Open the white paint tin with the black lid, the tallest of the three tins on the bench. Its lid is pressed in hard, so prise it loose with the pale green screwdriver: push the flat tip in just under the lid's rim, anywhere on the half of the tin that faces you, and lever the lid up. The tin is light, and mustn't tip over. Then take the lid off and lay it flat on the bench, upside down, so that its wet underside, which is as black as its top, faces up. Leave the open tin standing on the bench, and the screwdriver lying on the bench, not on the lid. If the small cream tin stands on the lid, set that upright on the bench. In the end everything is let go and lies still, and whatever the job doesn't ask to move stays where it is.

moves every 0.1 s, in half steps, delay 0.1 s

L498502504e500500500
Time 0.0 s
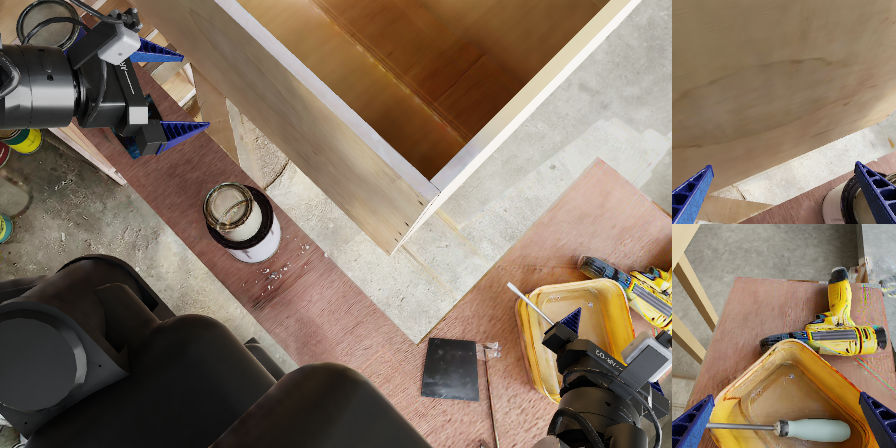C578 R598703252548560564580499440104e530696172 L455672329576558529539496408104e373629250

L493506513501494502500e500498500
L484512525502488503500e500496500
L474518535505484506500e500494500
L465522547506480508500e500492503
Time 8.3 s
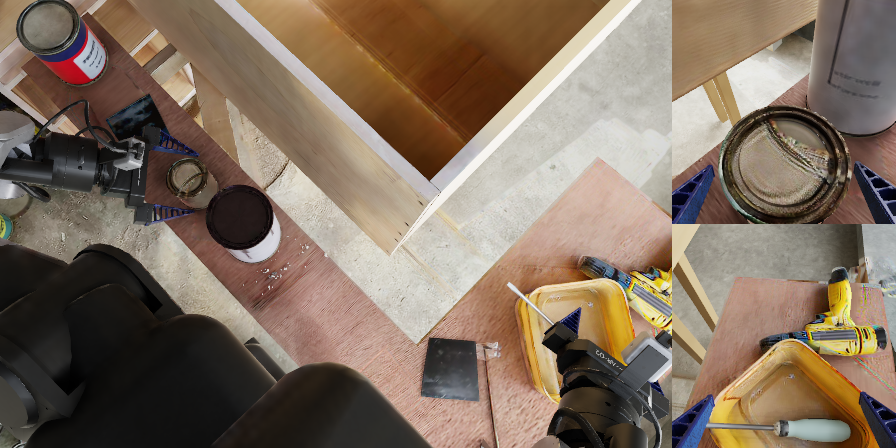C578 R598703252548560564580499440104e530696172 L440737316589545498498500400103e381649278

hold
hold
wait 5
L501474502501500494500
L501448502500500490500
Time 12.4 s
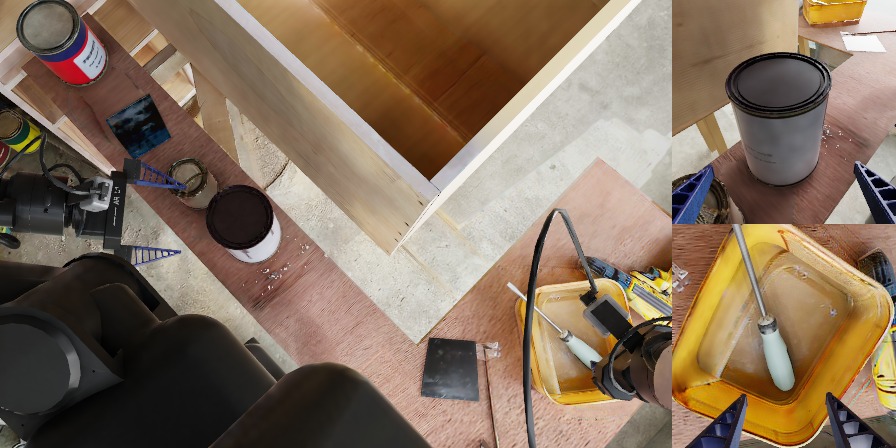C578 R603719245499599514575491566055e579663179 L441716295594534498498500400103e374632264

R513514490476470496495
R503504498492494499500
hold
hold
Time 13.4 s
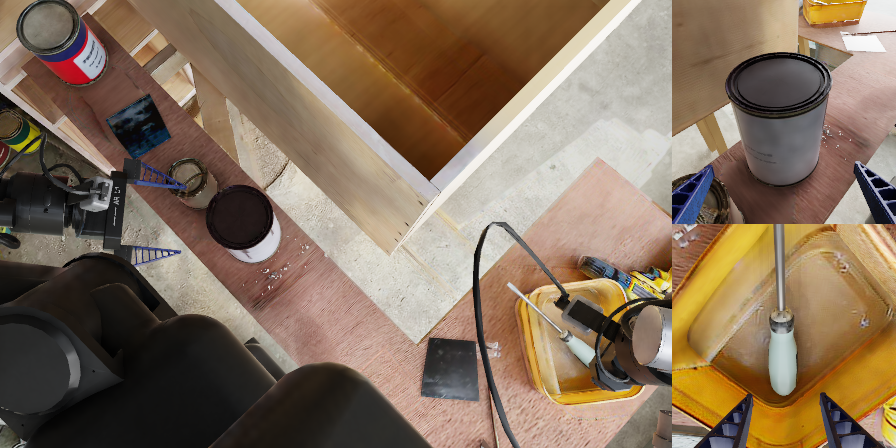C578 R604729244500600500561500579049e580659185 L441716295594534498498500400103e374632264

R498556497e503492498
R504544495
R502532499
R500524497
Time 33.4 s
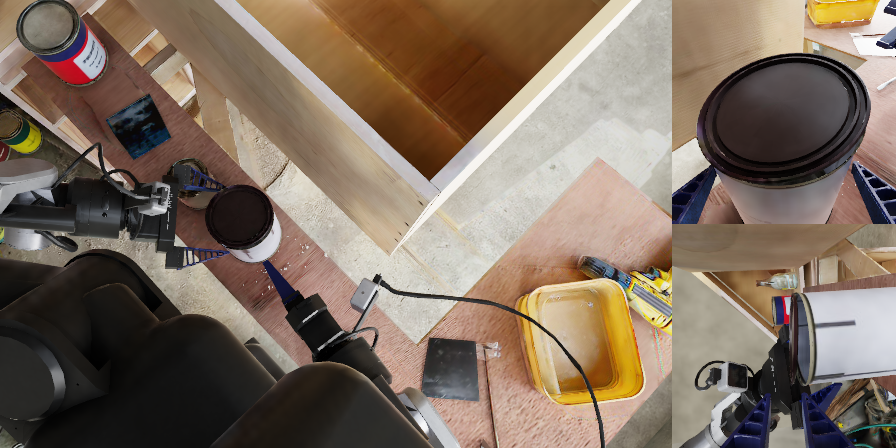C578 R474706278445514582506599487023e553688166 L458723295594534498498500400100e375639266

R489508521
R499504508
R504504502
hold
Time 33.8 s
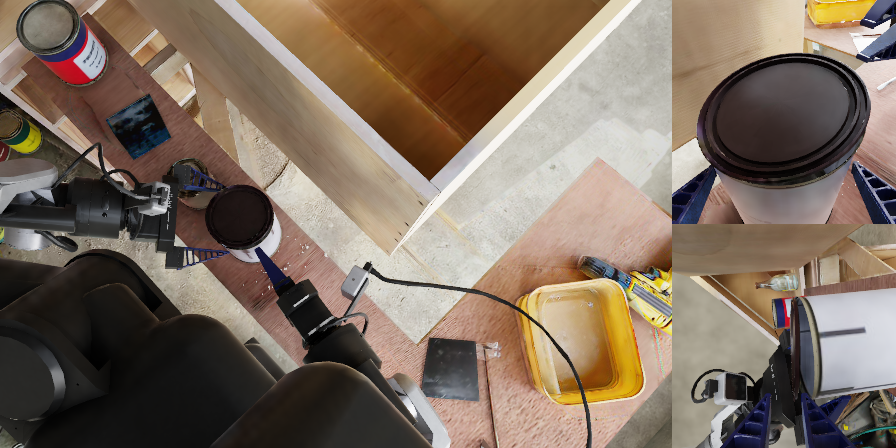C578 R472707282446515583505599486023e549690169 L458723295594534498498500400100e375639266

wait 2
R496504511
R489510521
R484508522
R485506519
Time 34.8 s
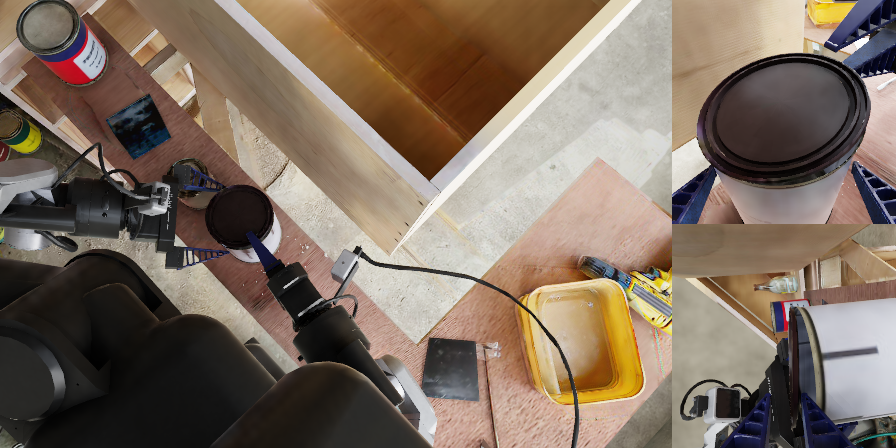C578 R468709288446515583505599486017e546692175 L458723295594534498498500400100e375639266

R499500498500500500490
hold
hold
hold
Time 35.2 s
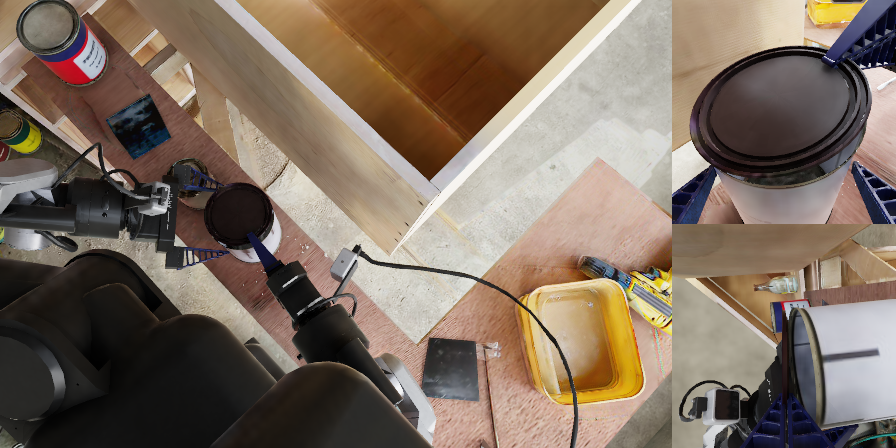C578 R468709289446515583505599486004e546692175 L458723295594534498498500400100e375639266

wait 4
R503478498
R507456492502500499497
R532446473518496481497
R552452452532490463497
R560460444539486452497
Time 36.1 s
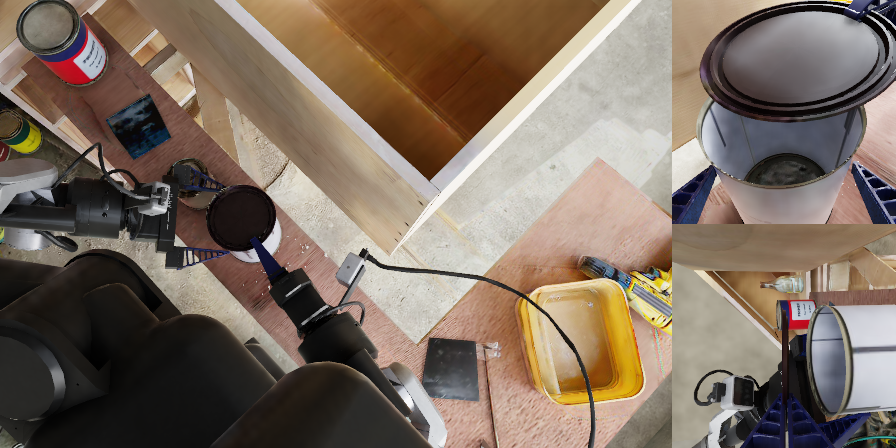C578 R472701284445514583515599494004e550689171 L458723295594534498498500400100e375639266

R558460440541484448497
R548476448541484445497
R538486458544484446497
R530498467543484444497
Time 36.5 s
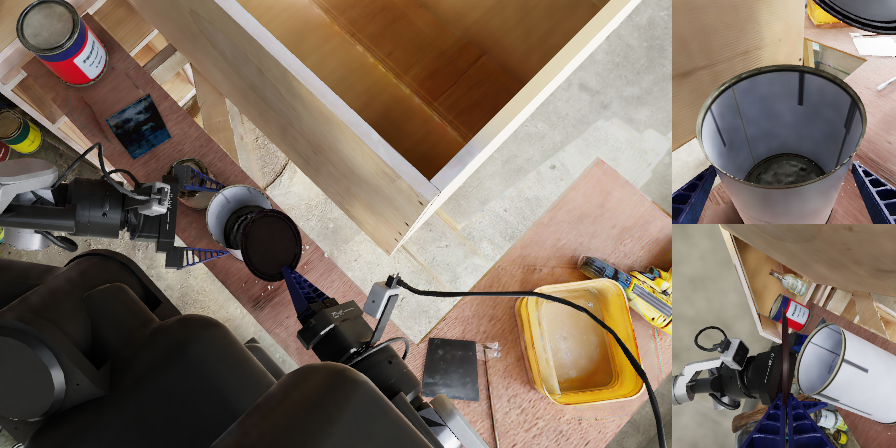C578 R484695273441511580551582526004e567678165 L458723295594534498498500400100e375639266

R526504472542486443497
R522506476543486444497
R520510477543484444497
R520514477542484443497
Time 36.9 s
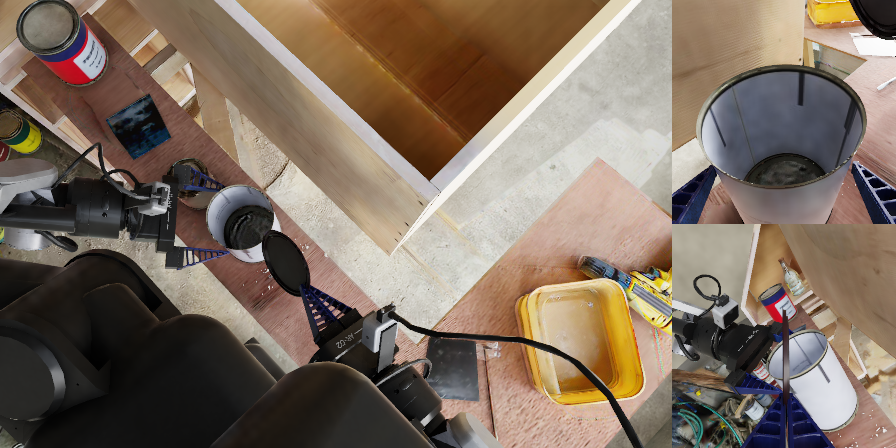C578 R489697267437511577573542553004e573669162 L458723295594534498498500400100e375639266

R520514480543486441497
R518516481542486443497
R518520481542486443497
R515526483542484443497
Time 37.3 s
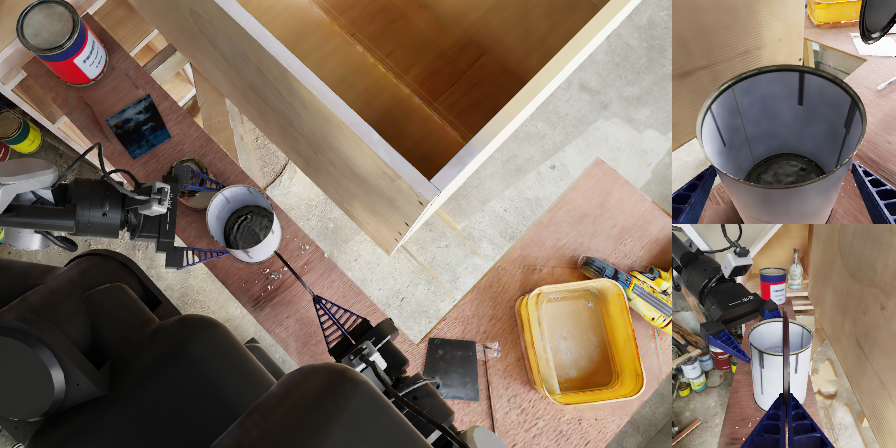C578 R493700263435515574574489567004e576665159 L458723295594534498498500400100e375639266

R513530485539482442497
R511542489536482442497
R509548493536482439497
R506560498535480440497
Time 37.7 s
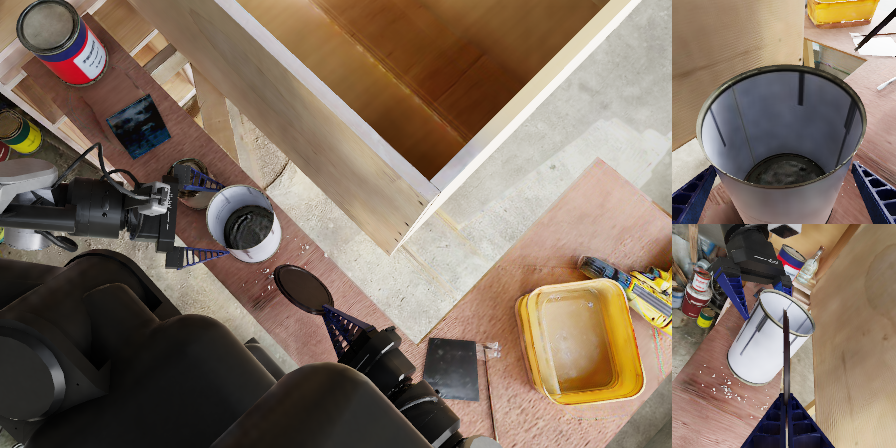C578 R495707260433522571549441564004e577664158 L458723295594534498498500400100e375639266

R503564500533478439497
R503566500533480439497
R503564500533480439497
R503568500528482445497
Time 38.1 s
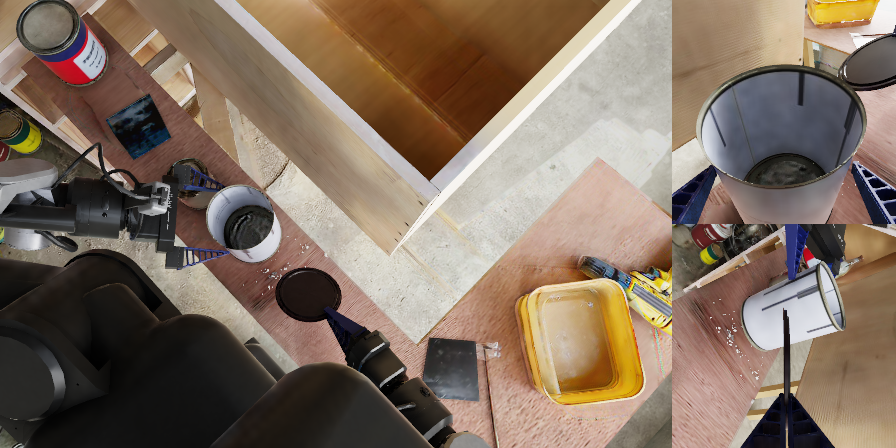C578 R496719260436534568505413549004e576666162 L458723295594534498498500400100e375639266

R503568500525482450497
R502564499514488466497
R503558500507492479497
R503544500503496490497
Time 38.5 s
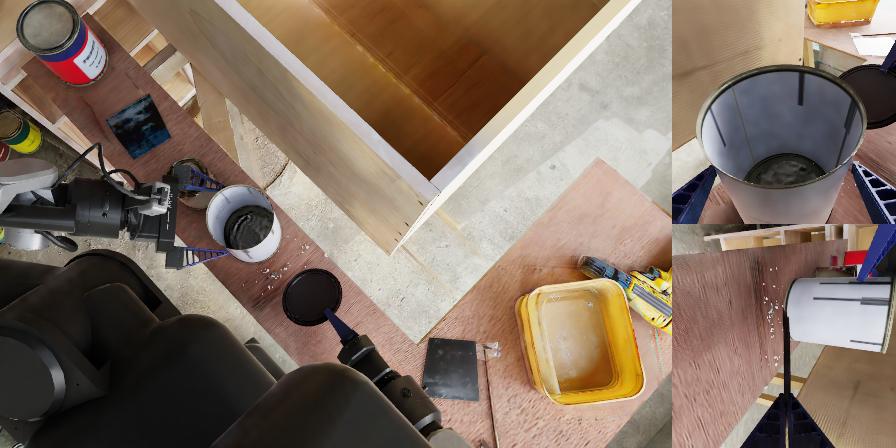C578 R496732260440543567473410533004e574669165 L458723295594534498498500400100e375639266

R503530500
R501516502
R503506500
hold
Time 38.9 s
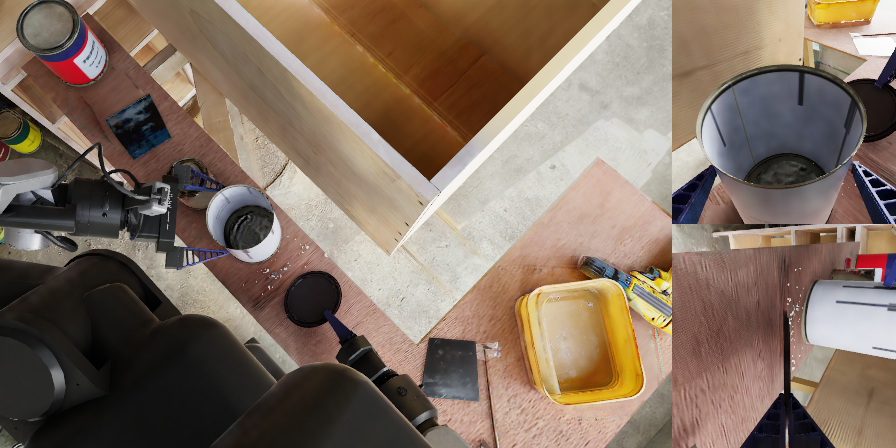C578 R496737260440544567471410533004e572672165 L458723295594534498498500400100e375639266

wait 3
R500502503498500497515
R498502504495500496515
R496508501494500495512 L500500500500500500514
R499520496491500492500 L500500500500500500505
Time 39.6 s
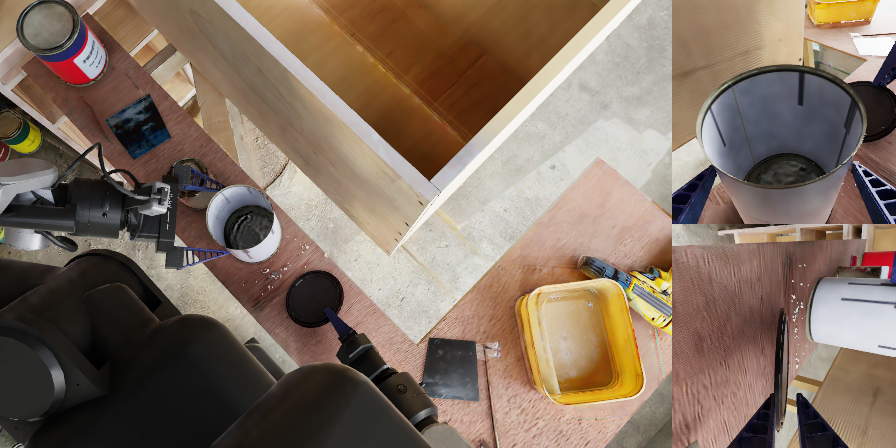C578 R496738260442547566469412535017e574671168 L458723295594534498498500400100e375639266

R502526493491498492500
R502526493491498492500
R510518487494500495500 L487496500
R517504482 L473492501
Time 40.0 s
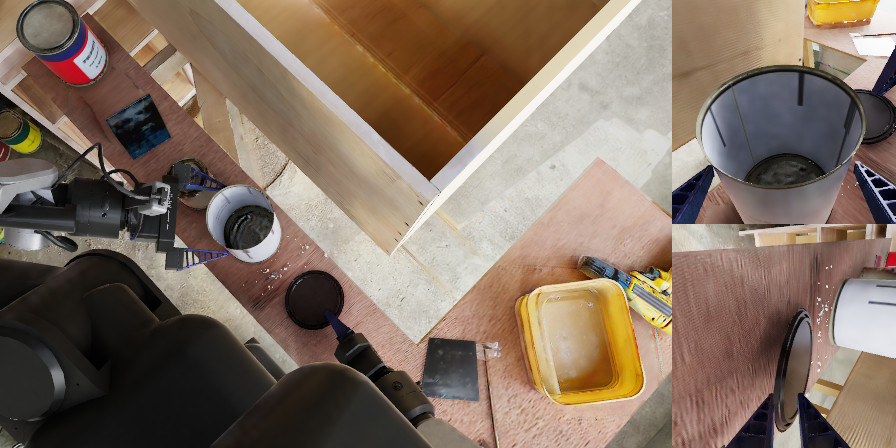C578 R497743259444554563464416540018e576668174 L458722295594534498498500400103e375639266

R520498477 L464490505
R518494478 L464490505
R517466479500500500518 L465490504
R515440481500500500518 L464488503
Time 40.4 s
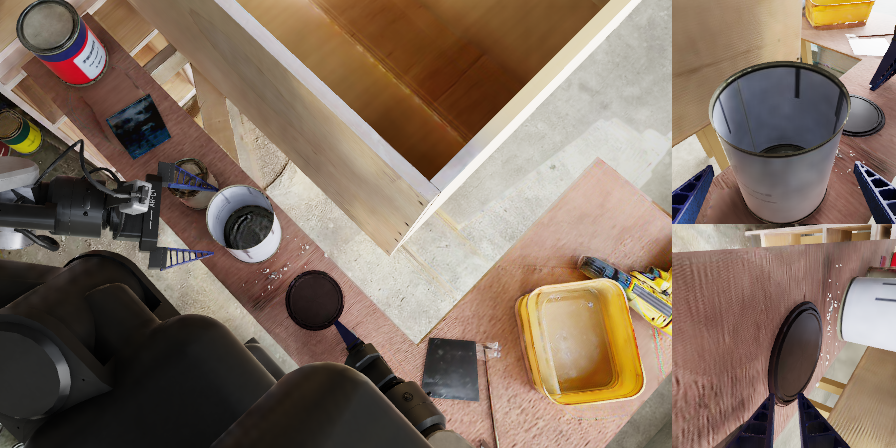C578 R501742255445555563464416541022e578664170 L452720295594534498498500400103e375636265

R512424483500498500526 L462488504
R512424483500498500517 L462490504
R505454491501500502509e512468483 L478494504
R500486497e499496486 L492500503
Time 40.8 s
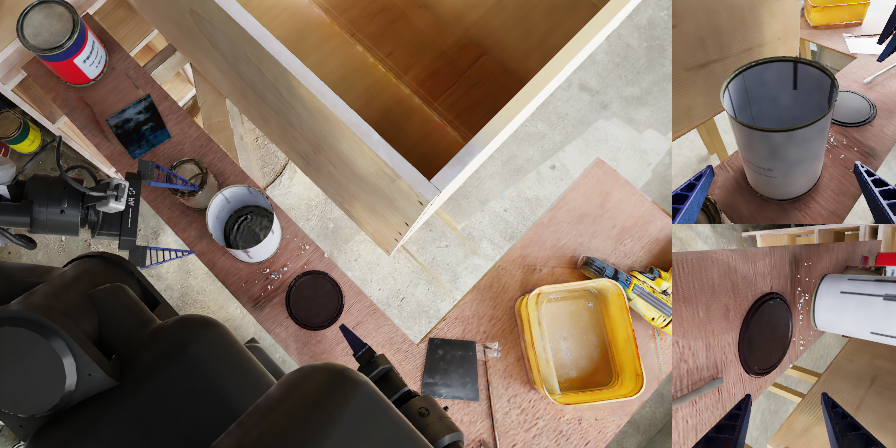C578 R504728251445555563463416541051e584654168 L445718295594534498498500400103e374634264

hold
hold
hold
hold
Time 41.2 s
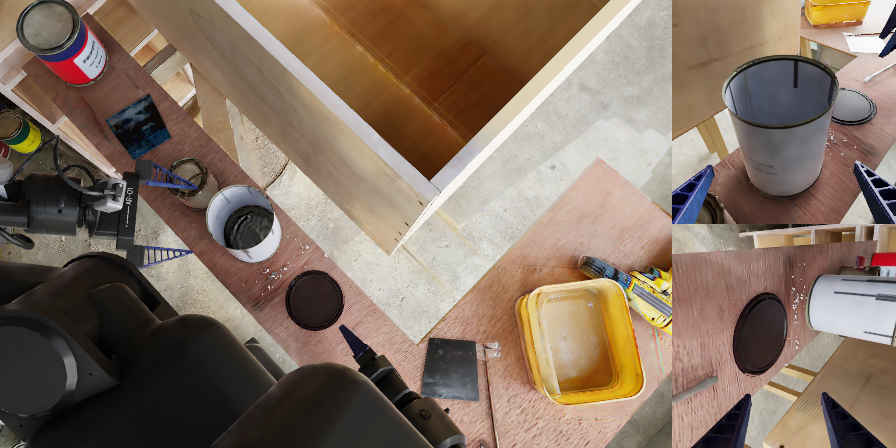C578 R504727251444554563464416540051e584653167 L445718295594534498498500400103e374634264

hold
hold
hold
hold
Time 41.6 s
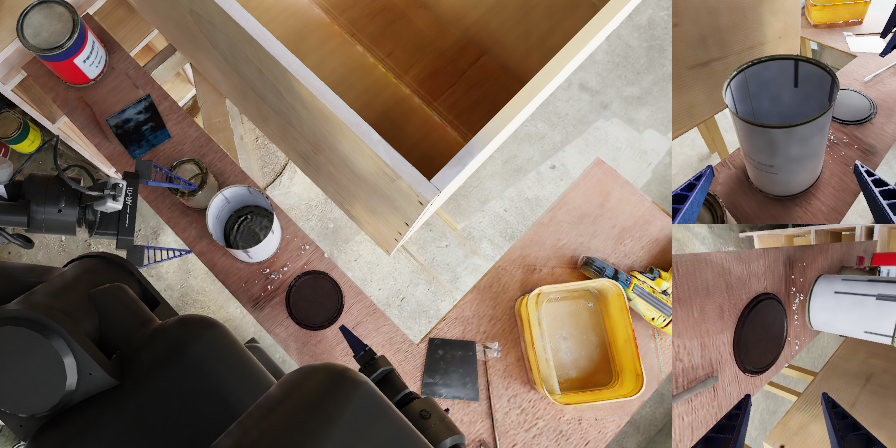C578 R504727251444554563464416541051e584653167 L445718295594534498498500400103e374634264

hold
hold
hold
hold
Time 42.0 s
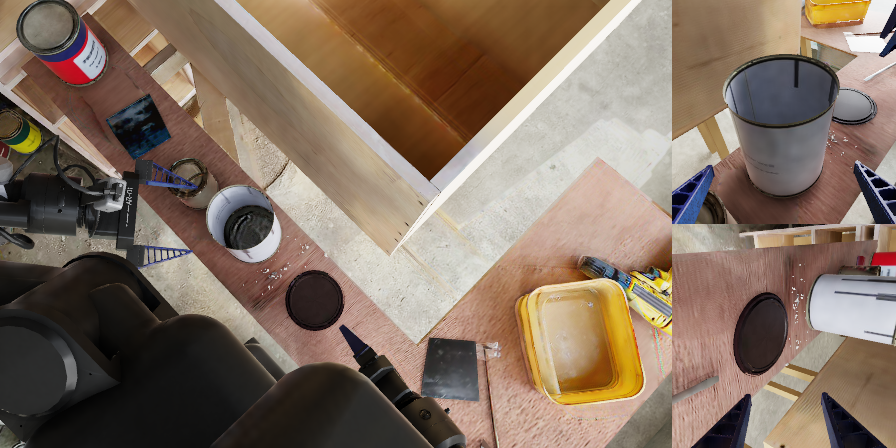C578 R504728251444554563464416541051e584653167 L445718295594534498498500400103e374634264

hold
hold
